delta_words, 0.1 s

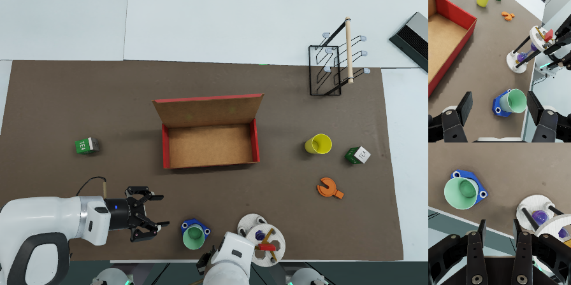R 38 657 -207, 2 100 2, 93 -2 38, 40. L -127 643 -103, 76 65 -5, 32 -43 -84, 77. Camera 882, 2 99 15, 100 -2 0

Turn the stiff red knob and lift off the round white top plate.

R right 25 up 12 near 12 tipnear 1 ccw 10 tipleft 1 open 1 L right 36 down 11 away 4 tipaway 2 cw 5 tipright 7 close 1
